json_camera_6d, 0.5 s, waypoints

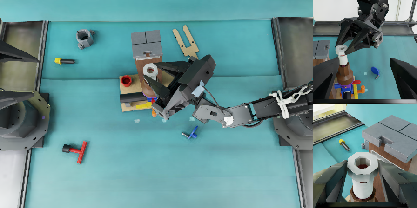R -10 -77 567, -77 -52 37, 61 -76 21, 33. L -224 -49 412, 99 3 11, 0 96 -27, 59. Camera 784, -2 -26 -96
{"right": {"position": [-0.010, -0.077, 0.567], "rotation": [-0.178, -0.388, -0.904, 0.612, -0.764, 0.208], "gripper": 0.033}, "left": {"position": [-0.224, -0.049, 0.412], "rotation": [0.119, -0.268, -0.956, -0.001, 0.963, -0.270], "gripper": 0.059}}

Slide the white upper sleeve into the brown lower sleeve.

{"right": {"position": [-0.009, -0.078, 0.574], "rotation": [-0.187, -0.398, -0.898, 0.619, -0.757, 0.207], "gripper": 0.000}, "left": {"position": [-0.224, -0.049, 0.413], "rotation": [0.117, -0.268, -0.956, -0.001, 0.963, -0.270], "gripper": 0.060}}
